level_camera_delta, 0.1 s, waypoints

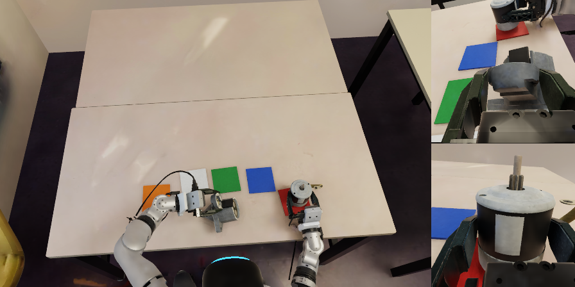R 277 1030 375, -13 -7 99, 99 -2 13, 68. L 3 982 331, 94 27 19, 13 20 -97, 50. Camera 1085, 0 88 48, 100 0 0

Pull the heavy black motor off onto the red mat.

R489503494498495501482 L500500500500500500479
